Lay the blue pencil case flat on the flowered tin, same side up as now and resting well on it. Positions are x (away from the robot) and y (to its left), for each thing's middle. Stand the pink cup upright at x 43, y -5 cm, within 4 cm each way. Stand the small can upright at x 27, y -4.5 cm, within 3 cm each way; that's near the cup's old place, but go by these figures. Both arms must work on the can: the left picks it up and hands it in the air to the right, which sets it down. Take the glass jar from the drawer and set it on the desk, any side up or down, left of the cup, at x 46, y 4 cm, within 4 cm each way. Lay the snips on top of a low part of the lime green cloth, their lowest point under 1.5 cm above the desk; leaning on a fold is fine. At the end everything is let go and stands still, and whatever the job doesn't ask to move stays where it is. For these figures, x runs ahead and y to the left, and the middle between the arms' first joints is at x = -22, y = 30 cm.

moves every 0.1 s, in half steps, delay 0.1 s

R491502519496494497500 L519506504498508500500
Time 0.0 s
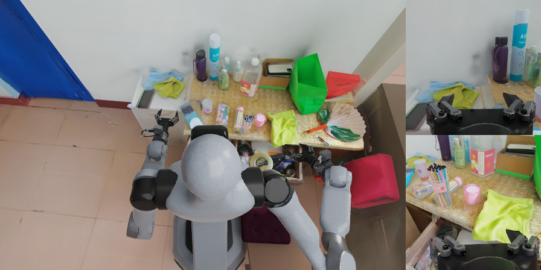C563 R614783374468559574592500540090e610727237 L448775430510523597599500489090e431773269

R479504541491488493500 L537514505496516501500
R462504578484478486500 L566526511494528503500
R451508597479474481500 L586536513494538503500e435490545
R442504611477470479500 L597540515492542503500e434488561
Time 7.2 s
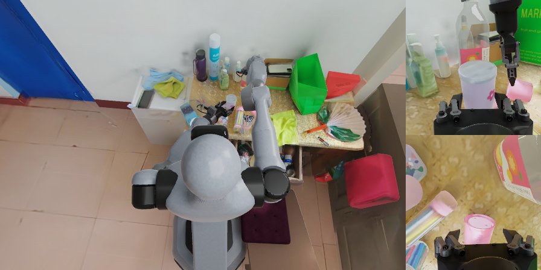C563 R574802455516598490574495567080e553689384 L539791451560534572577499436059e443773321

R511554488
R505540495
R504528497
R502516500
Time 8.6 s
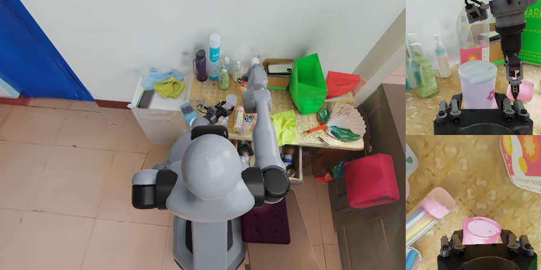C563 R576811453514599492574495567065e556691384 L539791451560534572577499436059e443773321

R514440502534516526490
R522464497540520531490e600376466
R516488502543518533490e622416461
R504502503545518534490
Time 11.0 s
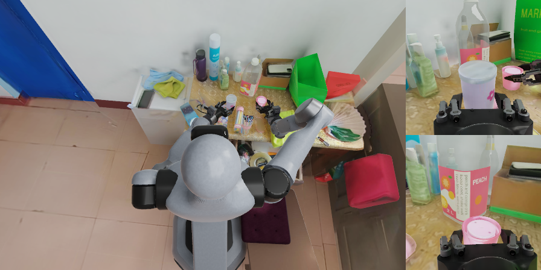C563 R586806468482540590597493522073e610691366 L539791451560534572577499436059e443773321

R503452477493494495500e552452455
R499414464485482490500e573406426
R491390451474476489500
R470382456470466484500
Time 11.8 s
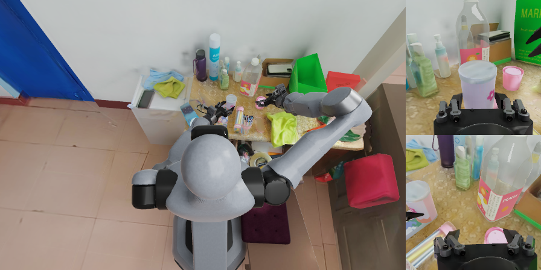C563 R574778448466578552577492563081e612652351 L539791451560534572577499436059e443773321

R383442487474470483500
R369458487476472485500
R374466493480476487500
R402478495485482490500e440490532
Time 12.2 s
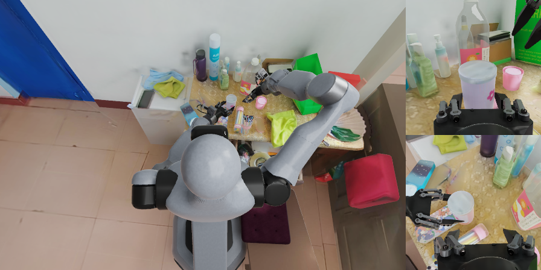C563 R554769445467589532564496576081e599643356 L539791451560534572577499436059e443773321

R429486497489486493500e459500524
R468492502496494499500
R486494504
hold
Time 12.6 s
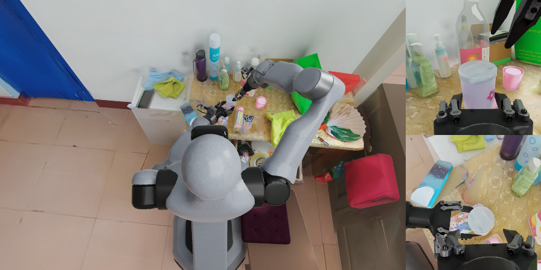C563 R542767444468592524558499581081e591643361 L539791451560534572577499436059e443773321

hold
R495516507
R488534514
R476554517
R471562522
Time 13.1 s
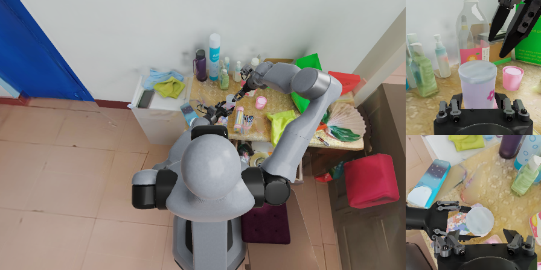C563 R540773446468592524559499581081e589646364 L539791451560534572577499436059e443773321

R474554518
R481542511
R485524508
R489516506
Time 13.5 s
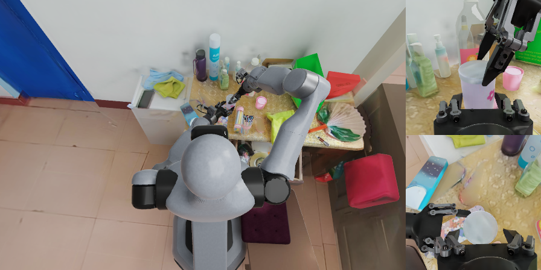C563 R537782448468592524558499581081e586652369 L539791451560534572577499436059e443773321

R491508505
R492504503
R494500501500500500461
R496498501500500500461
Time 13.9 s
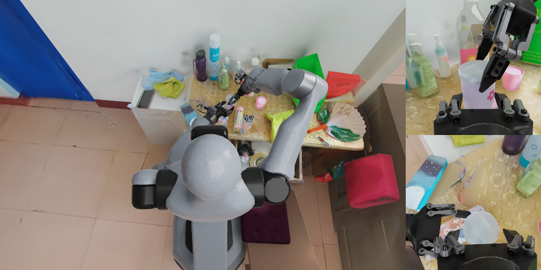C563 R536783449468592524559499581071e586653370 L539791451560534572577499436059e443773321

R496498501500500500471
R498498502500500500482
R498498502500500500482
R498498502502500500482
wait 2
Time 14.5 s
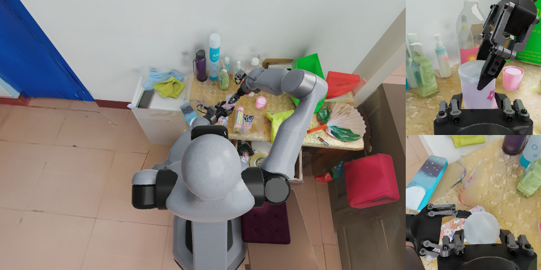C563 R536783449468592524559499581061e586653370 L539791451560534572577499436059e443773321

hold
hold
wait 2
L500500500500500500520
L500500498500500500520
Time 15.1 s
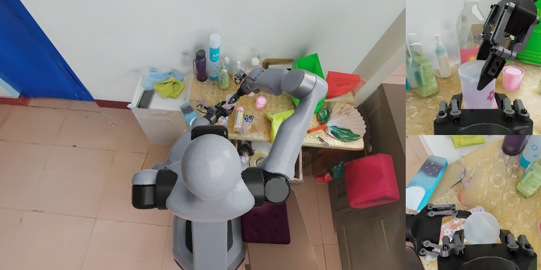C563 R536783449468592524559499581061e586653370 L539791451560534572577499436060e442773321

L485490480500500500521e460494499
L469482464500500500509e436492490
R522498495 L438472446493492505500
R541498490 L420464432482484502500
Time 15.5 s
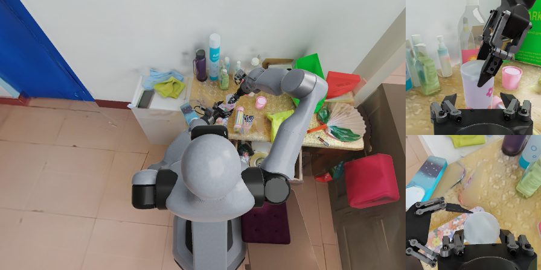C563 R536783449468591525558499581061e587653369 L534789446559535573578498438081e435772320

R582498481 L417472451472472502500
R603498472 L415492481464460503500e419454559
R621500468 L427498496461460507500
R619500466e575502456 L423506498457458508500e452434605
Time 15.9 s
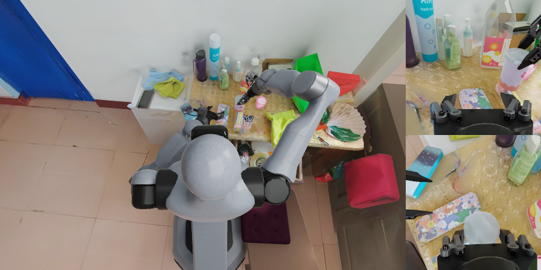C563 R552782446468591525558499581061e595652364 L518786438543552574590486458082e426769320

R612504451e578504447 L417508499453456508508e490450590
R605506438 L415508501455454508508e524470571
R584514418 L424504508459456508506
R572520408 L426508508458458506500
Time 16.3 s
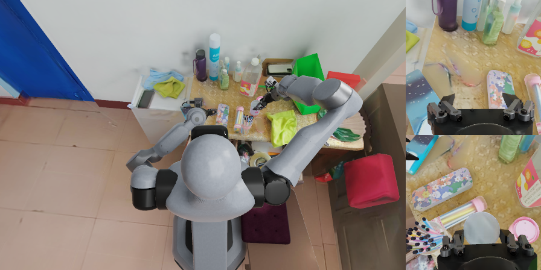C563 R574782436468591525558498581061e609651354 L502789436518576562598482493088e422758338

R548542419 L424508508458456504500e425344631
R534560439e541532476 L413506512459456510500e397282647
R517564461e528540498 L390504521460456517500e437292613
R506558481 L400504520461458513500
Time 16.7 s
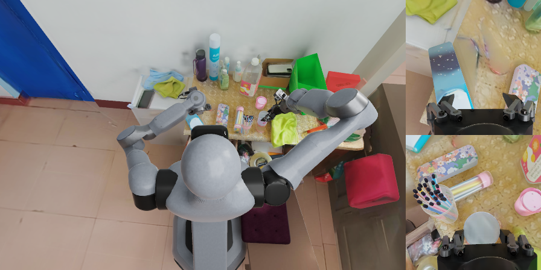C563 R584791422468591525559498581061e617653347 L490792434503593536595486528089e416735358

R497536494 L422504517471466510500
R502524498 L439504514479474509500e508428529
R500512500 L471502506491488505500
R502506500 L481498511
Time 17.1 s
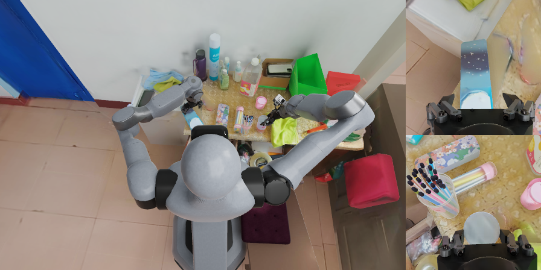C563 R584798421468591525559499581061e619658348 L478793436492598516587499549089e415715367

L492500503
L494500503
L494500503
L494500503
L494500503
L494500503
L496500503
L496498503
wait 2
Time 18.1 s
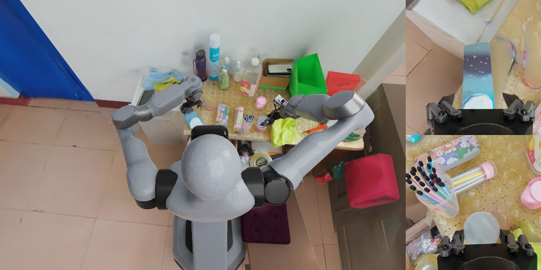C563 R584798421468591525559499581061e619658349 L477793436491598517587499549089e415713368

R500498498500500500520
R500498498500500500520
R509474493498500500517
R518454485498500498505
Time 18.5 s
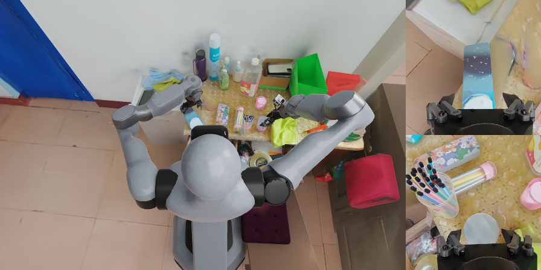C563 R584797421468591524558499581077e619657347 L477793436491598517587499549089e415713368

R556442478500502498492
R584444465498504498491
R616478464498510498493
R627508469499512496500e547524443
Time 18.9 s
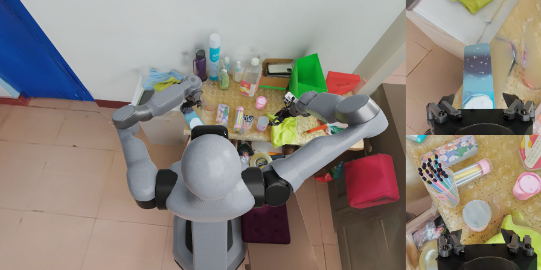C563 R596787416469592523559499581072e623652338 L477793436491598517587499549089e415713368

R634528464497512496487e546538451
R631524468496512499487
R633522472497512496491
R637526469497512494500
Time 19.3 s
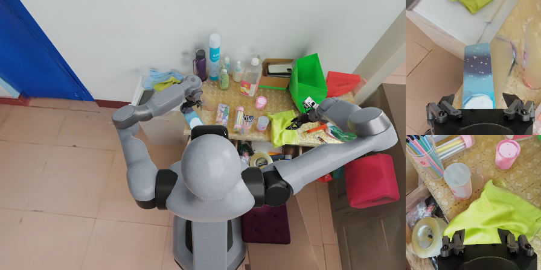C563 R624791409473593524565499576059e631658329 L477793436491598517587499549089e415713368

R635528466497512496487
R635526468497512496487e529550476
R637526466495512495491e528556480
R633524470497512496500
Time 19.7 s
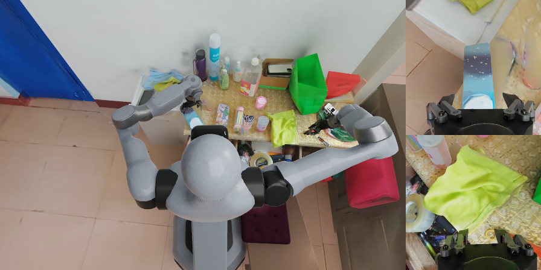C563 R647796403476594523569500572048e635665327 L477793436491598517587499549089e415713368

R632522474499510496491
R633524468497512496491
R605520474497510496493
R578514481499506494500
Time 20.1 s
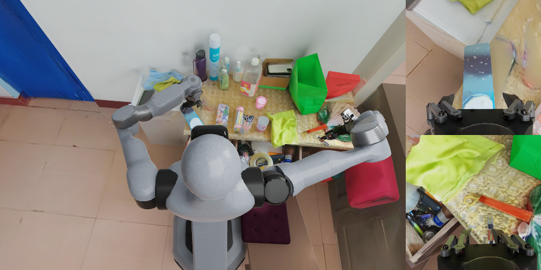C563 R673800397479595523574500567039e637676328 L477793436491598517587499549089e415713368

R539506491
R516502496
hold
hold
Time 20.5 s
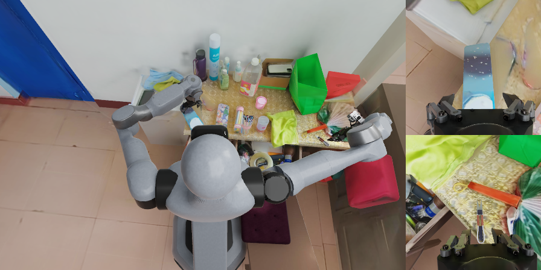C563 R678801396481595523574498567039e637680330 L477793436491598517587499549089e415713368

hold
R496520503 L498520502
R493540509 L497538506
R487560512498498500500 L493564509
R486568518 L493576509
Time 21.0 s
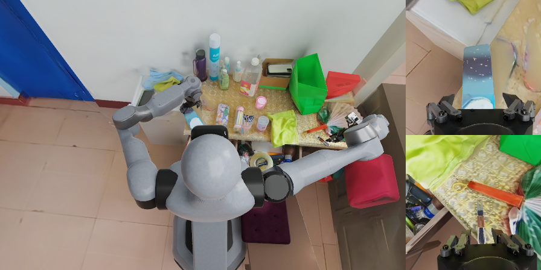C563 R677806397481595524575499566039e636683332 L476797438492598517587499549089e416715368

R491556511 L493574507
R497538504 L495564505498502500500
R501522504 L496550503
R497516504 L496544503
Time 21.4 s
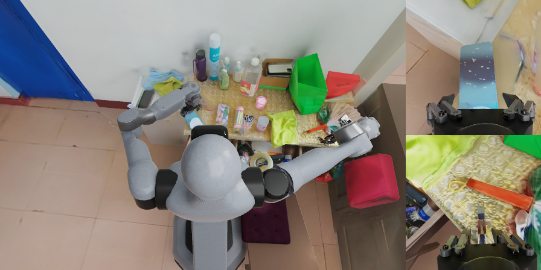C563 R675816399480595523574499567039e634690338 L475810440492598517587499549089e418719367

R499506504500498500462 L498532500
R500500502500498500462 L500524498
R502498502500500500473 L500514498
R500500502500500500485 L502512498
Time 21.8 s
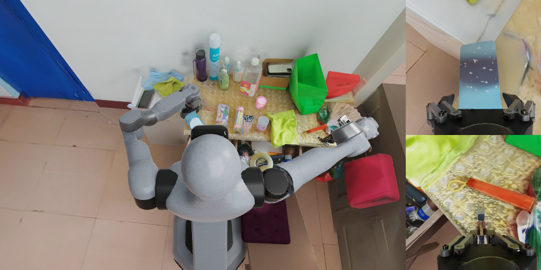C563 R675817399480595523574499568016e634691339 L474814441492598517587499549089e419721367

R500500502500500500485 L502506498500500500470
R498500500500500500485 L502504498500500500470
L504504497500500500478e503492504
L504504497498500500485e503492504
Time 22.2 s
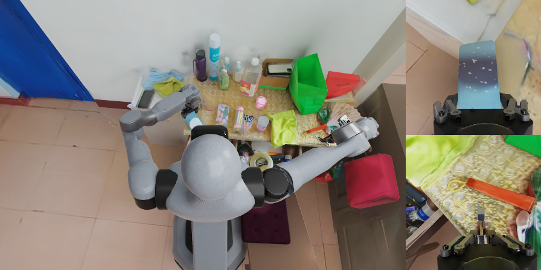C563 R675817400480595523574499568016e634692339 L474815441492598517587499549075e419721367

L502504498498502500485
L502504498500502500485
L501504496
L501504496
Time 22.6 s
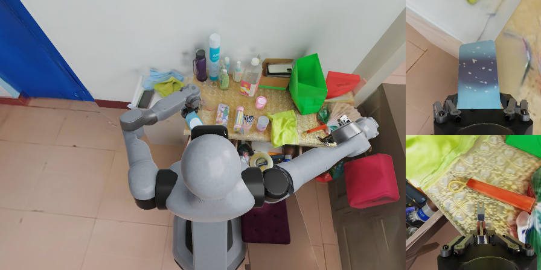C563 R675817400480595523574499568016e634691339 L474815441492598516587499549075e420720368

L501504496
L502504498
L502504498
L502504498
L502504498
L502504498
L502502498
R500478500 L502482498
R500456500 L502460498
R467442512502514500490 L512428502500502500490
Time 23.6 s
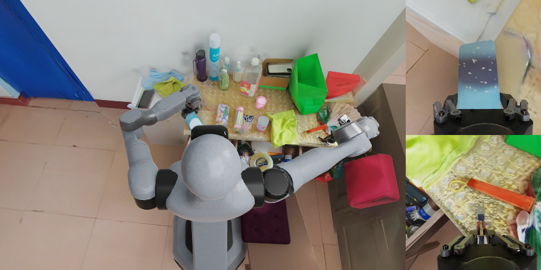C563 R675814399481596522574499568016e634688337 L474814440491598516588500548075e419719368

R432444517502528502490 L521408507502506500490
R384466526503538506490 L565430505504522497490
R368488526501546504490 L601462503502536498490
R356500523501546506490e519486433 L623486496500544498490
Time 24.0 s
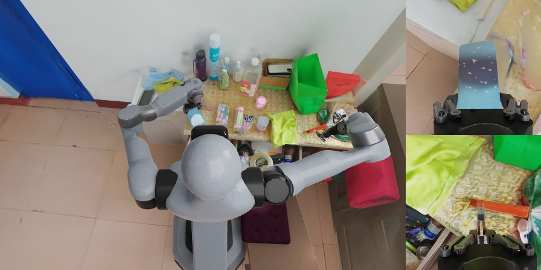C563 R664806403489596527588497547016e638675327 L482801440493598517592500539075e421715370

R356500523501546506490e517504447 L619492498502542500490
R360504525503546506490 L611494501502540500490
R367504528503542504490 L617494498500542500490
R407526514501526504490e487494542 L609500501500540500490
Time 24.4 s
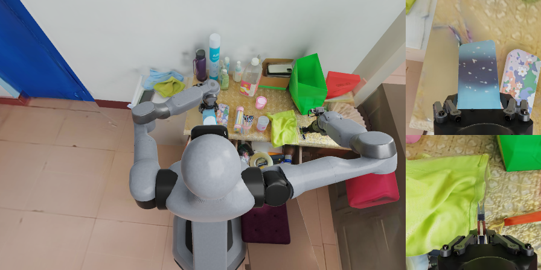C563 R639807408498595530599498512016e640674319 L506801438499598518600499508075e435714374

R448544505498508502490e480490561 L605506502502538500490
R490538499 L563522504502522500490e556484509
R500526498 L529534504500510500490e533488506
R501508506 L495528511
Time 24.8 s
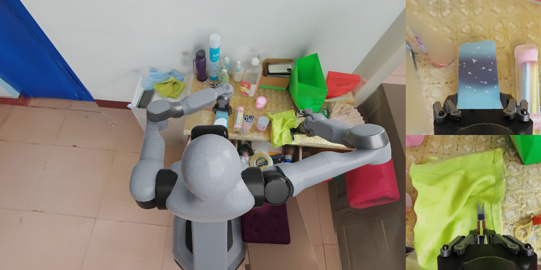C563 R630814409500596529600499505016e638674326 L525805437504598518599498486075e448713377

R499502506 L495516507
R499498506e492488515 L500506502
R499498506e492488513
R501498504
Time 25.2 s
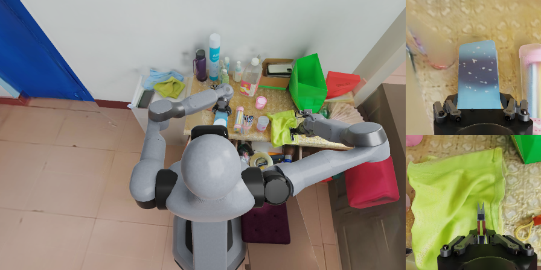C563 R630814409499596530600499505016e637674328 L524808438504598518599499485075e450713377

hold
hold
hold
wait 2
R500498500500500500515 L498500500500498500516
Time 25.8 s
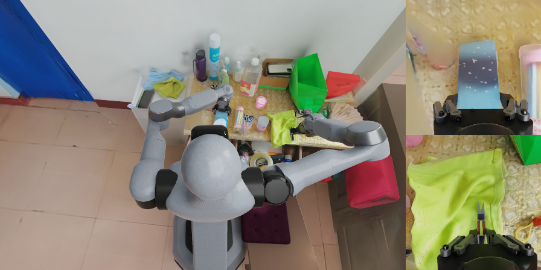C563 R630814409500595530600499505016e636673328 L524808438504598518599499485075e450713377

R500498500500500500515 L498500500500498500516
R499472496500494498519 L500480498500500500514
R499448492498488498511 L499462496
R496444472493470495506e488444485 L495426495
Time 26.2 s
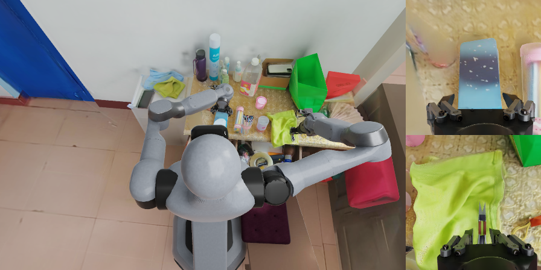C563 R630809409499596529600498509035e636669327 L524806437503598517599500486089e448711377

R497452448487452490500e474426501 L491404491e467442508
R502478427484444486508 L458412489e438442504
R502500423484444488508 L425432484
R499512415482442488513e471458524 L406454478
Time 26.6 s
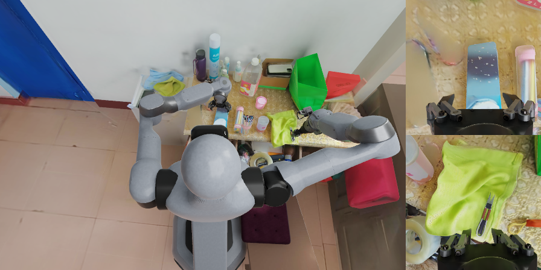C563 R630804398498598521591493541040e633660326 L518792435504598518599499486089e440704377

R499510419484442488510e469460528 L418458477
R499516419484442486514 L443466481
R499524417482444486509 L460474489e458456489
R497538420482444488517 L485484492e484456498
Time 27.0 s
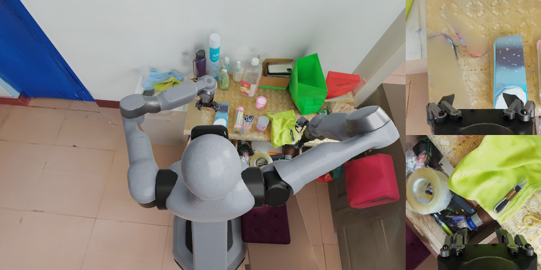C563 R631807381502600508560492579057e627654333 L502786431504598517599498486089e424699374

R501550419482442488513 L490488501
R506580425482446488509e498544545 L498496500
R507602432485450490500e505572550 L502496500
R508618453489464493500 L502494500e502480502
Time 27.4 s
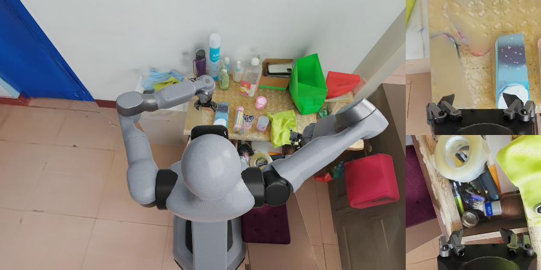C563 R633821367510600499524498597069e624660342 L500785431503598518599499486089e423694374

R510624468491474495500 L502494500e504476501
R510598485496484497500 L500492502
R509570489496488499500e503566520 L500494500
R504534501498494500500e505532505 L502496500
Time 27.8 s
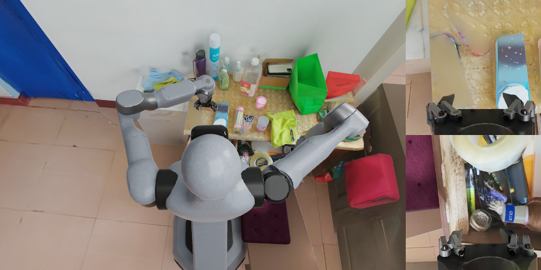C563 R635839362513599496511502599069e624675350 L500785431503598518599499486089e423692374

R500512502 L502494500
L502494500
L502494500
L502494500
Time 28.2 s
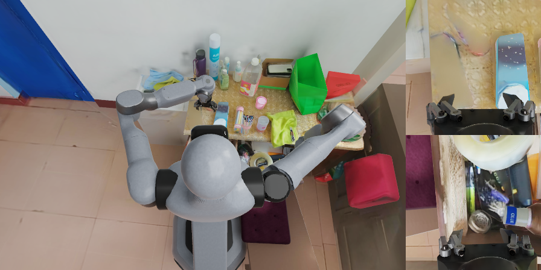C563 R635842363513599496509503600069e625678351 L500785431503598518599499486089e423692374

L502494500
L500496502
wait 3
R504520497
R506540497
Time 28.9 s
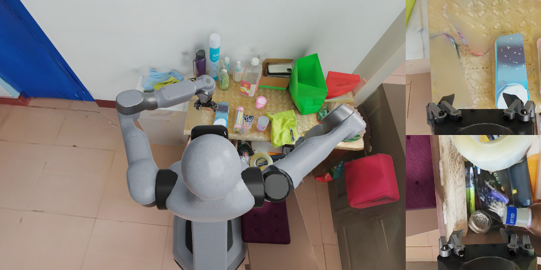C563 R635843363512599496509503600069e625680351 L501784431503598518599499486089e423692374

R510560497
R510570501
R508560501
R508548501
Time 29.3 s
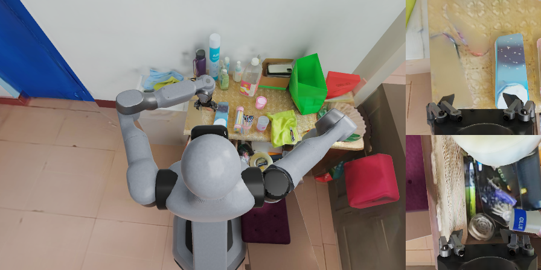C563 R636854361512599496510503599070e624689353 L501784431503598518599499486089e423692374

R504530503
R502520502
R500512500
R500508500
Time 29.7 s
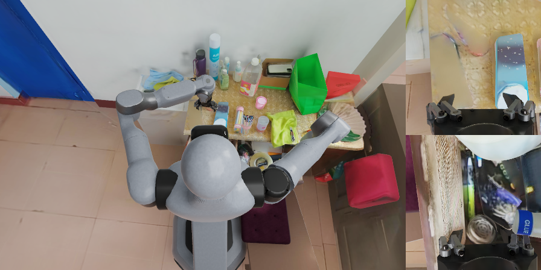C563 R638860362512599496510503599069e623695355 L501784431503598518599499486089e423692374

R498502498500498500471
R498500498500498500471
R498498500500498500478
R500498502500500498483
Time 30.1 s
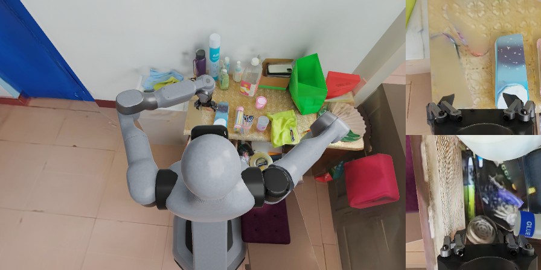C563 R637861361512599496509503600057e622696355 L501784431503598518599499486089e423692374

R500498502500500498483
R500500502500498500483
R497476504
R495450505
